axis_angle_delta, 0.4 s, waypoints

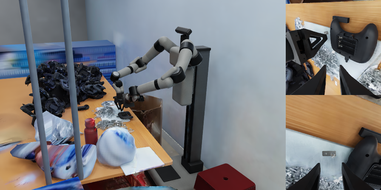R 431 -126 35, 1 0 -100, -32 95 0, 31. L 427 2 111, 1 -70 -71, 1 71 -70, 19. Camera 933 1689 832, -33 -88 -34, -94 35 0

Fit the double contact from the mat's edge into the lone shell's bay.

right position: -0.3 0.0 -1.0; rotation: -0.59 0.75 -0.29 0.6; gripper: 3.2
left position: 0.0 0.0 0.0; rotation: 0.84 -0.35 0.42 0.1; gripper: 2.0
